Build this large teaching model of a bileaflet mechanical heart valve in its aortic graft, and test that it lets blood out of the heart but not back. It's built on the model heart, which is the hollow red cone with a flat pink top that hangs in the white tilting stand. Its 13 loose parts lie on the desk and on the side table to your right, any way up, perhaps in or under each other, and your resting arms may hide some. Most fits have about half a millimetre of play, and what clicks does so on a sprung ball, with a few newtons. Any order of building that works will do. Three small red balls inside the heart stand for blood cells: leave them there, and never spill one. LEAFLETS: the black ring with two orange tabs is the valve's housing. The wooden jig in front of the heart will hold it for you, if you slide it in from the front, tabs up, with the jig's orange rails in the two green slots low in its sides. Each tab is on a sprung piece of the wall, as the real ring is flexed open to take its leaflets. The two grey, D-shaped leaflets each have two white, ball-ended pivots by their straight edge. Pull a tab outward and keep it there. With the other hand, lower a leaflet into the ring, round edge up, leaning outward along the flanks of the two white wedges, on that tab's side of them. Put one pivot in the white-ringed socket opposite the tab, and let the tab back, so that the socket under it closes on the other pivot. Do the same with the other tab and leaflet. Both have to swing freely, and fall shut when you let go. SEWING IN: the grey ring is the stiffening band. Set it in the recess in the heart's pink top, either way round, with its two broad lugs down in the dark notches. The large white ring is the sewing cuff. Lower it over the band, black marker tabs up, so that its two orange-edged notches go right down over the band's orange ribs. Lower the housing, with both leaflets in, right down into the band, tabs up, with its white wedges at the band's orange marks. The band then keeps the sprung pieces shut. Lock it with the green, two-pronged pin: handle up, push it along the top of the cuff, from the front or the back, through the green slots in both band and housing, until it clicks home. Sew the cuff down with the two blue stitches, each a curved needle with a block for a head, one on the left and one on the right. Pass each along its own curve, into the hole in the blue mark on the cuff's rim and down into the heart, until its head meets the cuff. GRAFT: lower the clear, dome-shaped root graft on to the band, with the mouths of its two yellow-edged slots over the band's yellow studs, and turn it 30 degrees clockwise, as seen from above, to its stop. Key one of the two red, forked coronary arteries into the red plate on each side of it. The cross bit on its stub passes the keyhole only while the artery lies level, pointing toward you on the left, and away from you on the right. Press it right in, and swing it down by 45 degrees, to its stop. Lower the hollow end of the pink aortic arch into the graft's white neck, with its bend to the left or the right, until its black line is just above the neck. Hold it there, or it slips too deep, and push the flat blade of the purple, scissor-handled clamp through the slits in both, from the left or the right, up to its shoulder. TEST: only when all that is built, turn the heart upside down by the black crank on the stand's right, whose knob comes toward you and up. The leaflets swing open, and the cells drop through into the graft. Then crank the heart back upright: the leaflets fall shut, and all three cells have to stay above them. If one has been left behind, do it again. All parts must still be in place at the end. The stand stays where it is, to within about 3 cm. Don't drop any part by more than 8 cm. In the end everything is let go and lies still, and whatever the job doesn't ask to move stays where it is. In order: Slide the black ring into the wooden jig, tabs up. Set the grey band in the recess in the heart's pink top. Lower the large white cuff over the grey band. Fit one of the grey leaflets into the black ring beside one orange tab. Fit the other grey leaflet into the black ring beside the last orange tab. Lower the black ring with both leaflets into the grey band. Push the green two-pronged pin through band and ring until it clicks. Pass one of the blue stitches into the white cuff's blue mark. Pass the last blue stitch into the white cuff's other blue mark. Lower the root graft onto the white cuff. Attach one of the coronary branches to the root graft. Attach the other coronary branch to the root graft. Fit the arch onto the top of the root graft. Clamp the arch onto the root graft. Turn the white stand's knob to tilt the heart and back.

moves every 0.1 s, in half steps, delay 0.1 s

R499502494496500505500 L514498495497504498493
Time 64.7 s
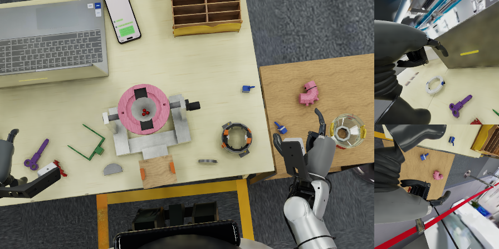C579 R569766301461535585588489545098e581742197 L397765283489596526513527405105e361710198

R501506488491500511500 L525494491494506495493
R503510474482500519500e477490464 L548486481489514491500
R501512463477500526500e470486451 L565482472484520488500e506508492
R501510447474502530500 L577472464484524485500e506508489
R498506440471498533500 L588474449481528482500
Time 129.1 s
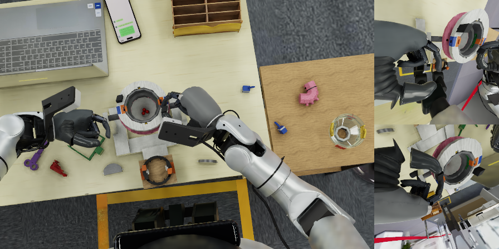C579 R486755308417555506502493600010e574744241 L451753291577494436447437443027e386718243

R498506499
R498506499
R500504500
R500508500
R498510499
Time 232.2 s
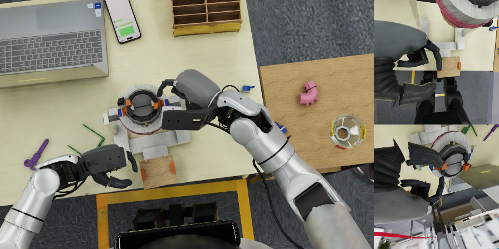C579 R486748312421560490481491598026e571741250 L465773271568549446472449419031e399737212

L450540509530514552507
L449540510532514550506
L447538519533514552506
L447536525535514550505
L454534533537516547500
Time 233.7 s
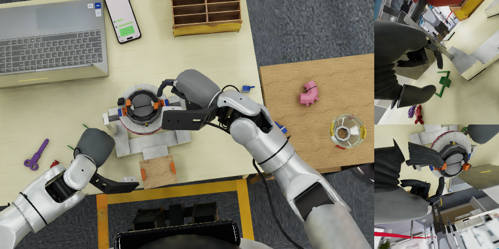C579 R486748312421560490481491598026e571741250 L442798289468593516458501409039e391731225

L500500503
hold
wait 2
L493512505
L489526507
L488530506
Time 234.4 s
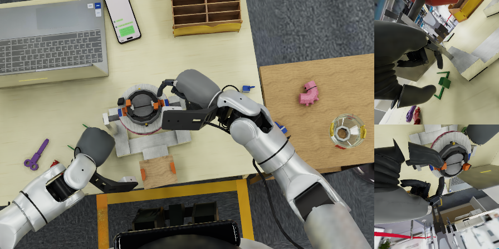C579 R486748312421560490481491598026e571741250 L441800290468593518456502410039e392731226

L491530505497502500500
L493524505497502500496
L496518505
L499512504500502500491
L499508502500502500492
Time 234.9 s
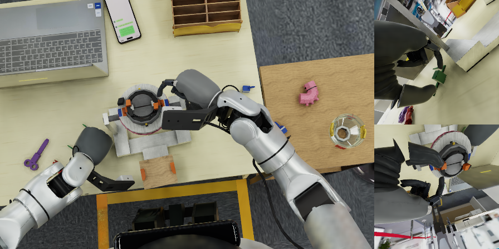C579 R486748312421560490481491598026e571741250 L438807291468593516456500410033e394732227

hold
hold
hold
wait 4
L500500500500500500472
L500500500500500500472
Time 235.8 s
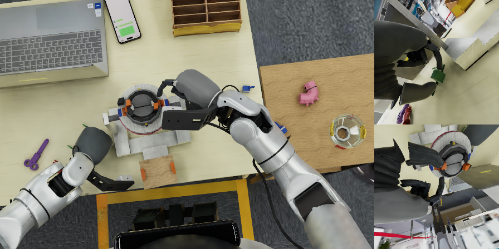C579 R486748312421560490481491598026e571741250 L438807291468593517455501411023e394732227

L500502500500500500486
L500502500500500500486
L498502499500500500486
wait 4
L498486499
L498472499
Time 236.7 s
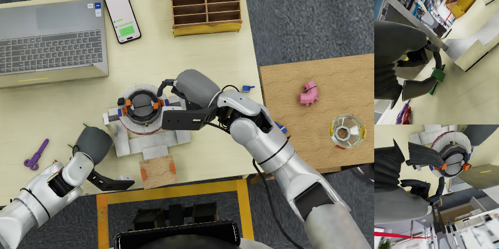C579 R486748312421560490481491598026e571741250 L438806291468593517455501411017e394732227

L500462503
L498458503
L498462503
L498470503
L499482504
